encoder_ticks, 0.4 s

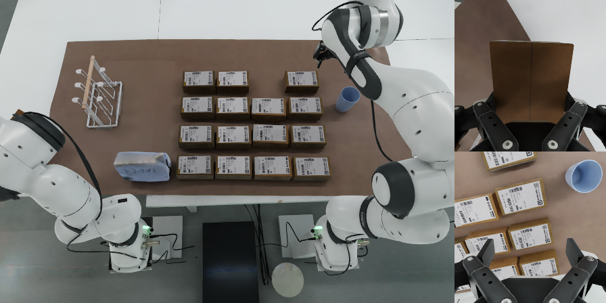R joints -11 -14 15 -109 2 97 20, 489 -347 317, -1 0 -100, -25 -97 0, 88. L joints 14 7 38 -112 -14 106 -88, 342 828 151, 2 -22 -97, 52 83 -18, 85. Camera -140 10 1135, 37 1 -93, -1 -100 -1
1925,1892,2215,809,2074,3150,2279,88,2204,2125,2480,779,1885,3255,1049,85

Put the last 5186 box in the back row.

1925,1892,2215,809,2074,3150,2279,88,2199,2075,2465,816,1866,3123,1123,45
